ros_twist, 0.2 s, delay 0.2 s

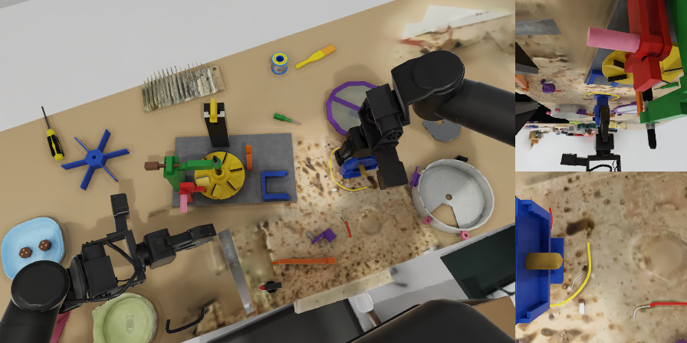R 382 -308 50, -1 0 -100, 22 98 0, 68. L 336 83 105, 1 -94 -34, -4 -34 94, 28. Camera 167 39 822, 33 -14 -93, -38 -92 0

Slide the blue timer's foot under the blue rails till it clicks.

right_twist: {linear: {x: -0.003, y: -0.005, z: 0.041}, angular: {x: 0.00, y: -0.01, z: 0.00}}
right_gripper: {position: 0.027}
left_twist: {linear: {x: 0.000, y: 0.000, z: 0.000}, angular: {x: 0.00, y: 0.00, z: 0.00}}
left_gripper: {position: 0.028}
